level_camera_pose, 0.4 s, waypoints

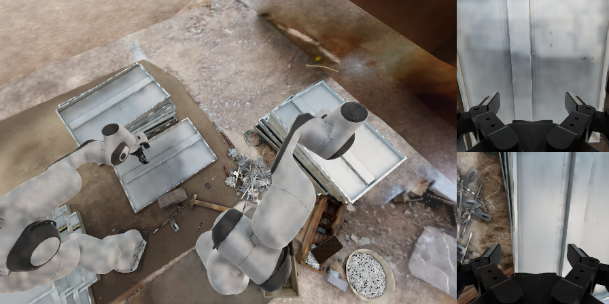R 429 714 333, 24 96 17, 79 -29 54, 85. L -511 968 351, -1 100 -1, 55 0 -84, 85. Camera 1171, 0 93 36, 100 0 0
R607679333524596517579471554085 L372742338499600499555500416085

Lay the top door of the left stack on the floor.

R607679333524595517579470554085 L373741337500600500554500416085
